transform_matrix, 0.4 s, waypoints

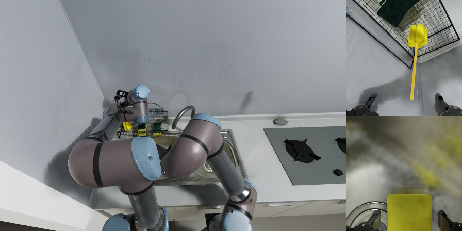R 361 115 -124, -16 -10 -98, -58 81 2, 88. L 671 314 265, 48 53 -70, -76 65 -3, 88. Camera -62 7 957, 67 -1 -75, -2 -100 -1
right matrix: -0.796 -0.583 -0.162 0.361 -0.575 0.812 -0.098 0.115 0.189 0.015 -0.982 -0.124; gripper: 0.088
left matrix: -0.436 -0.762 0.480 0.671 -0.545 0.647 0.533 0.314 -0.716 -0.030 -0.697 0.265; gripper: 0.088

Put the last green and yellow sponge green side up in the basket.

right matrix: -0.796 -0.582 -0.165 0.360 -0.574 0.813 -0.099 0.113 0.191 0.016 -0.981 -0.130; gripper: 0.040
left matrix: -0.435 -0.761 0.481 0.671 -0.546 0.648 0.532 0.314 -0.716 -0.031 -0.697 0.265
